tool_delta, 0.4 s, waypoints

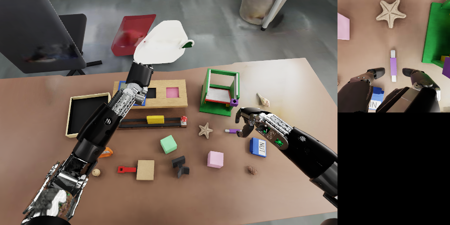R 265 613 259, -19 98 2, 8 0 100, 33, tips 15 22 149, 1 76 146, -6 34 79, -21 38 75, -39 42 75. L -84 505 410, -7 69 72, 30 -68 67, 40, tips -45 12 141, -33 75 137, -20 31 71, -5 35 68, 12 40 69. Camera 667, 0 89 46, 100 0 0

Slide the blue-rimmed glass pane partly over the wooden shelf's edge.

R500499500500501500506t500502500i500499500m500500500 L573528562505505453497t500499500i500501500l500500500
